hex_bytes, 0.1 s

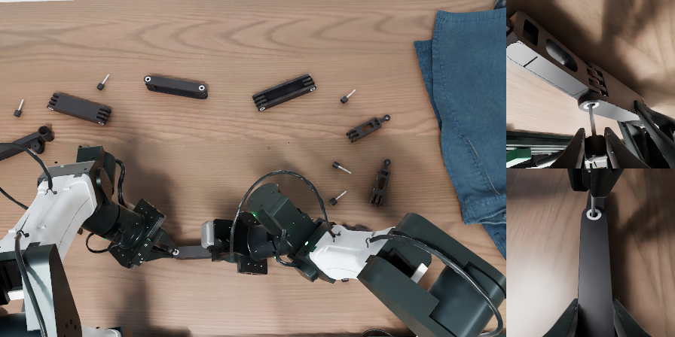R -85 878 158, -81 59 -3, -4 0 100, 19. L -164 844 154, 55 81 -19, 55 -18 81, 13. Camera 907, -2 94 34, 100 2 0

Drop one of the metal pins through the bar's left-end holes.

800800800800800800EEA8048038058037F67F9E49
